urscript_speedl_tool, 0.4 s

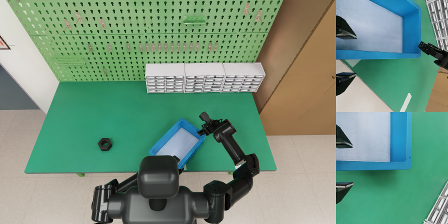R 235 1279 736, -43 82 38, 65 0 76, 61. L 66 1277 466, 50 64 58, 75 0 -66, 61. Camera 1403, 0 82 57, 100 0 0

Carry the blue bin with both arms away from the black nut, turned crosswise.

speedl(in_tool([-0.011, 0.001, 0.045, 0.00, 0.00, 0.00]), a=5) # right
rq_move(108) # right
speedl(in_tool([-0.021, 0.001, 0.041, 0.00, 0.00, 0.00]), a=5) # left
rq_move(108) # left
